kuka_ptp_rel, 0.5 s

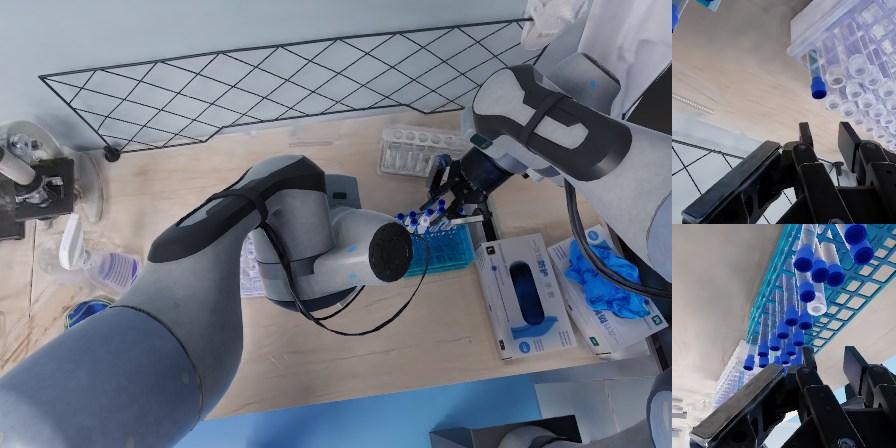R joints 35 6 -35 -132 41 114 -139, 449 -181 163, -21 54 -81, -92 -39 -2, 29. L joints 20 5 -59 -137 57 131 -120, 463 72 161, 43 37 -82, -64 76 0, 27. Camera 171 30 979, 33 -4 -94, -14 -99 0

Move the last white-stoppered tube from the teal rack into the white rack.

R: PTP_REL {A1 0.02, A2 -0.17, A3 -0.02, A4 -0.16, A5 -0.07, A6 0.04, A7 0.05}
R: GRIP(28.7)
L: PTP_REL {A1 -0.05, A2 0.13, A3 0.11, A4 0.02, A5 0.16, A6 -0.02, A7 -0.06}
L: GRIP(26.4)
